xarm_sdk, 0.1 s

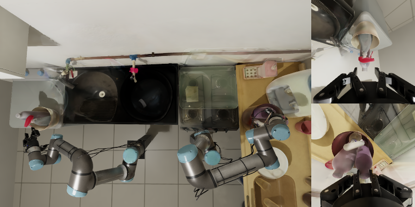R 336 -651 388, 36 -37 -86, 71 70 -1, 35. L 175 1071 333, 69 60 -41, -67 74 -4, 63. Camera 299 3 1531, 8 9 -99, 1 -100 -9
right.set_servo_cartesian([336.2, -651.2, 388.4, -179.3, 31.1, 134.9])
right.set_gripper_position(342)
left.set_servo_cartesian([175.1, 1071.0, 333.1, -175.1, 65.5, -133.7])
left.set_gripper_position(614)

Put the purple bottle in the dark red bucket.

right.set_servo_cartesian([336.2, -651.2, 384.6, -179.3, 31.2, 135.0])
right.set_gripper_position(0)
left.set_servo_cartesian([175.2, 1071.1, 333.2, -175.0, 65.4, -133.6])
left.set_gripper_position(617)
